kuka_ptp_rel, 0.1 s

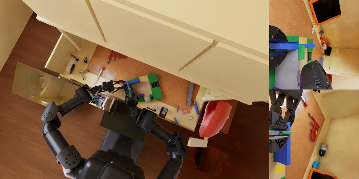R joints -59 -23 70 -108 -80 33 -46, 514 132 139, 71 52 -46, 59 -81 0, 18. L joints -50 64 -78 -90 62 -14 -22, 538 177 68, 56 -78 -26, -81 -59 0, 22. Camera 413 46 1126, 11 4 -99, 38 -93 0

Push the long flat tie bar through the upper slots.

R: PTP_REL {A1 0.01, A2 -0.13, A3 -0.04, A4 -0.19, A5 -0.08, A6 0.04, A7 -0.02}
R: GRIP(19.1)
L: GRIP(22.6)
